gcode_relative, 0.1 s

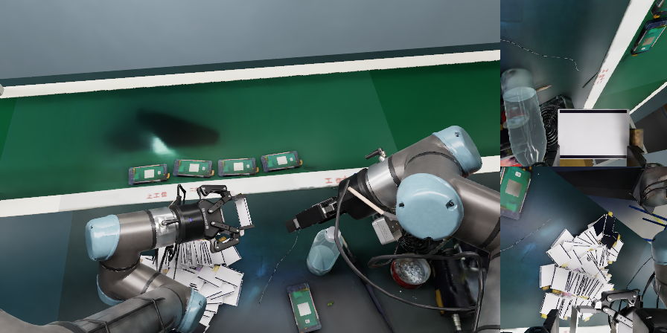R 356 -148 302, 2 68 -73, -42 67 61, 69. L 430 -50 217, 28 -87 -40, 93 14 33, 63. Camera 63 -22 1000, 52 -5 -85, -10 -99 0

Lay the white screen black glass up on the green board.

T1 G91 G1 X3.2 Y1.1 Z2.9 A1.4 B-0.3 C0.5 S68.7
T2 G91 G1 X0.3 Y-0.9 Z5.6 A-0.6 B-0.7 C-0.3 S49.9
